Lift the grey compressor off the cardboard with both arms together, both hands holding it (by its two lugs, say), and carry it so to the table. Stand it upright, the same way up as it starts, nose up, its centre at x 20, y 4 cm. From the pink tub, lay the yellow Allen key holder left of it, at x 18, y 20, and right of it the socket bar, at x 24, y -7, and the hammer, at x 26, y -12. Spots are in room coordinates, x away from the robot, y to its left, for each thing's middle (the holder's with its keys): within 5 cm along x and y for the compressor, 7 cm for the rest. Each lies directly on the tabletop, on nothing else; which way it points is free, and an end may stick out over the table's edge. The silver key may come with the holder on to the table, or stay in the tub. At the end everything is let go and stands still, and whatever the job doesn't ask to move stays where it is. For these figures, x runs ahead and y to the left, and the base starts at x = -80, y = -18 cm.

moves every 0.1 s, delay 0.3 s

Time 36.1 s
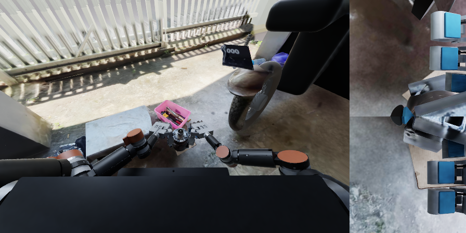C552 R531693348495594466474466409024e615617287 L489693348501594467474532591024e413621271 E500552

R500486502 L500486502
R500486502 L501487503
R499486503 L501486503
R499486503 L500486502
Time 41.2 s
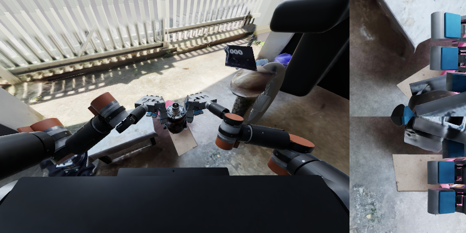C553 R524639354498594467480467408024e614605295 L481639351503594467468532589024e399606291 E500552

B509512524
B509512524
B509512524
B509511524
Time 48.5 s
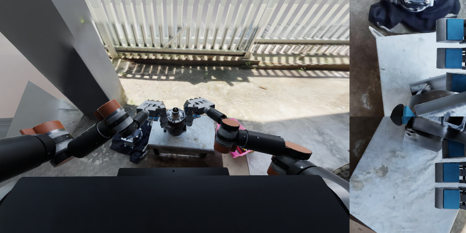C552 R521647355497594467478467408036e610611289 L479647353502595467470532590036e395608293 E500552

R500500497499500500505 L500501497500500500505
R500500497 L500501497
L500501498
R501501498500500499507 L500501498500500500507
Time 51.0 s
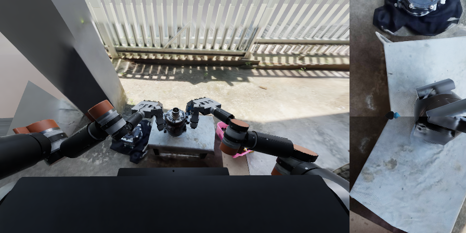C552 R528644352497594466478466408107e615612288 L474644349503595468470532590108e389608294 E500552

R506498501 L495498499
R506498500 L496498499
R504498500 L498499500
R503499501501500500476 L498499500
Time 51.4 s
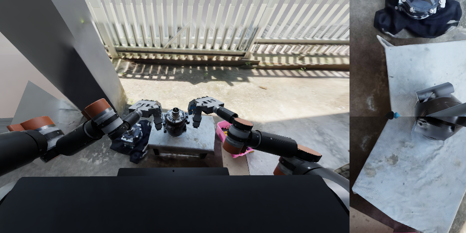C552 R531643352497594466478466408107e618612288 L472643349503595468470532590108e386606296 E500552

R504499501501500500476 L497499500e496492506
R504500500500500501505 L498499500e496491506
R504499500 L497498500
R504499500 L498499500
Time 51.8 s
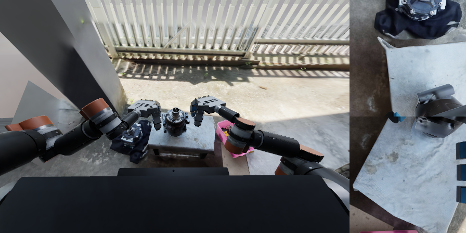C552 R533642353497594467478467408079e620612288 L471643349503595468470532590108e385605297 E500552

R503500500 L498500500
R503500500 L498499500
R503499500 Le498493505
R502499500 L499500500e498492505
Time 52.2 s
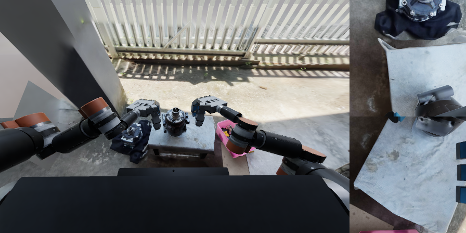C552 R535642353496594467479467408080e621612287 L470642349503595468470532590108e383603298 E500552

R502500500 L498499500
R503500501 L498499499
hold
R501499500500500500489
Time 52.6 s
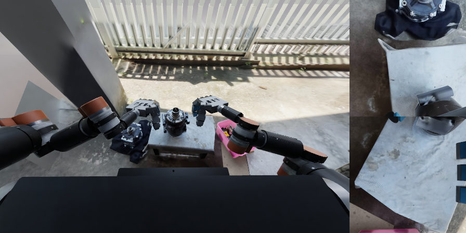C552 R536642353496594467479467408080e622612287 L469642349503595468470532590109e383601299 E500552

R502499500500500500489 L499500500
R503500500 Le497491506
R502500500 L498499500e497490506
R502500500 L497499501
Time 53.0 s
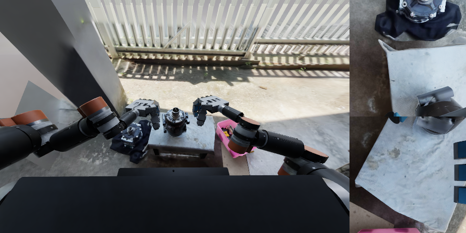C552 R536641353496594467479467408071e623612287 L469641349503595468470532590109e382601299 E500552

R502500500
R502500500
hold
hold
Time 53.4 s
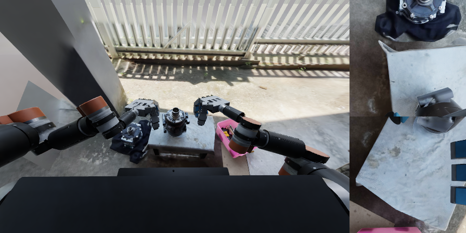C552 R537641353496594467479467408067e624612287 L468641349503595468470531590109e381599301 E500552

hold
hold
hold
hold
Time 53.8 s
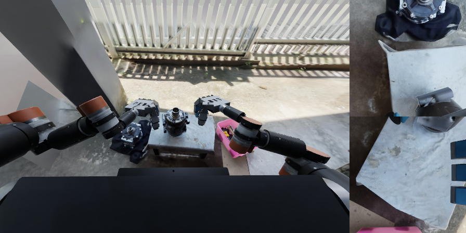C552 R538641353496594467479467408068e624612287 L468641349503595468470532590109e381599301 E500552

R501499501e499501500
R504498504501503501500e498505496
R510497507502507502500e498512489
R518497509503510503500e498517482
R526498510504513504500e499521476
R536502510504516504500e498524471
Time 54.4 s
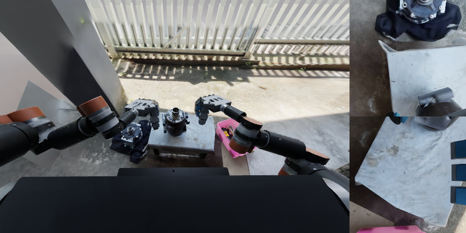C552 R539640354494595468476468409068e624614285 L468641349503595468470532590109e381598301 E500552

R548508509503519503500e497525466
R560513506501522501500e496524462
R569519499500524500500e495523459
R577525490499525498500e496521455
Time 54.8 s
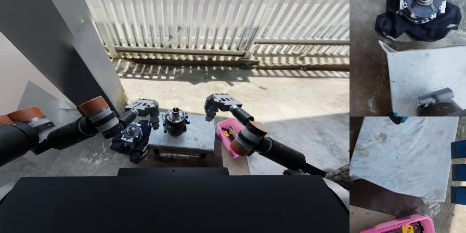C552 R554640359483596478457472414068e622623274 L468641349503595468470532590109e381598301 E500552

R583530480497526495500e495518454
R584531471496526494500e495514454
R582531463495524493500e495510456
R575529457494522492500e495507458
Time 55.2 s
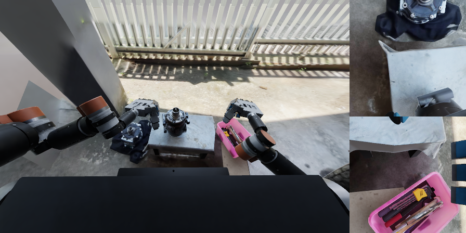C552 R586648357479597486427475436069e620632256 L468641349503595468470532590109e381598301 E500552

R564524456494519492500e495504464
R552519460495515492500e496502470
R538514469496511494500e497501478
R521508481497506497500e498500488
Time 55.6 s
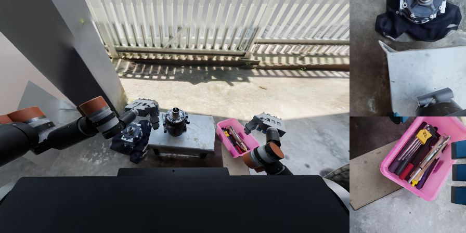C552 R621660341486598485407482468069e618636238 L468641349503595468470532590109e381598301 E500552

R506503493e500500496
hold
hold
hold
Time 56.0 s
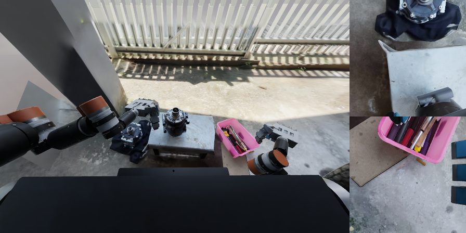C552 R635665329491598482402487482069e617636229 L468641349503595468470532590109e381598301 E500552

hold
B501501506
B501502512
B502502517
B502502519
B502502522
B502502523
B502502523
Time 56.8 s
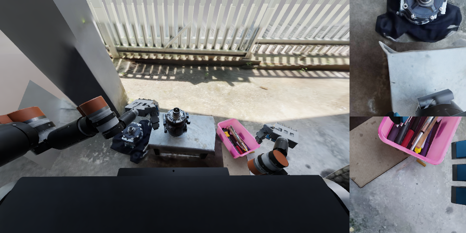C552 R635664332491598481403487480069e619636232 L468641348504595468468532589109e382598298 E500552

B503502523
B503502523
B503502523
B503502524
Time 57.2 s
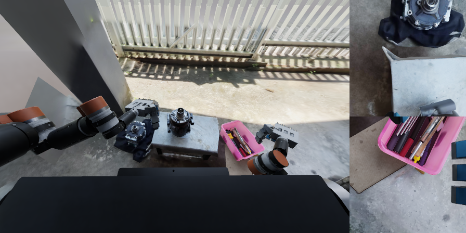C552 R635664332491598481403487480069e619636232 L468641348504595468468532589109e382598298 E500552

B503502524
B503502524
B503502524
B503502524
